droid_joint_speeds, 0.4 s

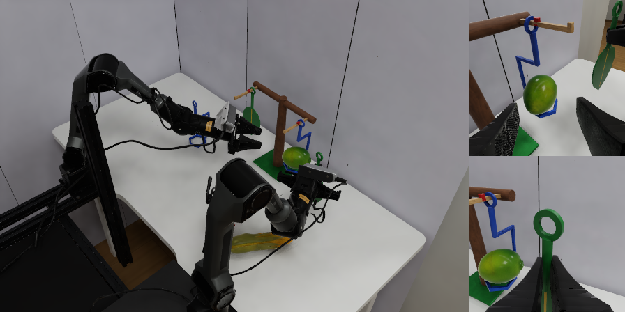R joints -8 97 -30 -32 -64 13, 413 -251 226, 93 37 -6, 37 -93 -1, 8. L joints -39 108 -57 13 -34 -9, 397 -42 214, 67 -70 -24, -72 -70 1, 58. Camera -341 -748 1080, 50 54 -68, 74 -68 0

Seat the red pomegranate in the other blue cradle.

[0.31, -0.12, 0.22, 0.22, -0.02, -0.14, 1.00, -0.13, -0.33, 0.50, -0.25, -0.13, 0.19, 0.21]
